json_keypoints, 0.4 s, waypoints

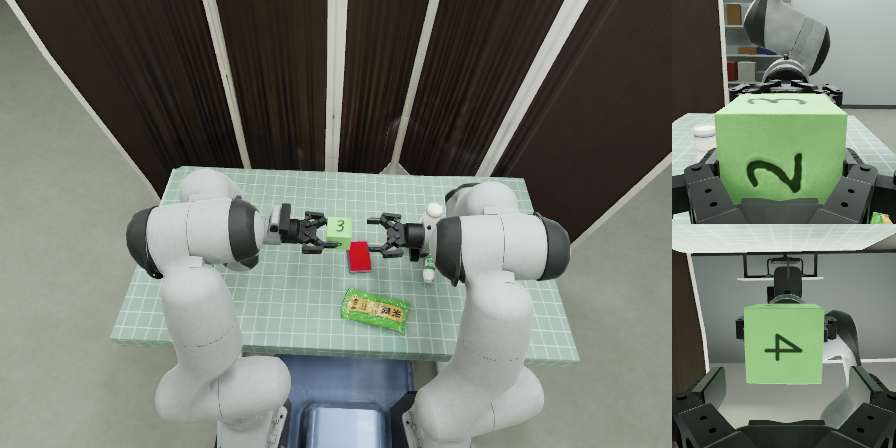R 465 -53 193, 0 100 -2, -100 0 0, 85. L 467 52 184, 1 -100 -3, -100 -1 1, 66. Camera -126 46 1135, 55 0 -83, 4 -100 2
{"right": {"points": [465.1, -172.7, 195.8, 517.6, -52.8, 193.0, 412.6, -52.8, 193.5]}, "left": {"points": [465.7, 172.0, 187.9, 424.3, 51.5, 185.0, 509.9, 52.5, 184.0]}}

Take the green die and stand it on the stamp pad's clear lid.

{"right": {"points": [466.5, -171.5, 194.8, 518.9, -51.5, 194.4, 413.9, -51.5, 194.5]}, "left": {"points": [467.5, 171.1, 192.4, 445.0, 51.1, 193.1, 490.5, 51.2, 193.0]}}
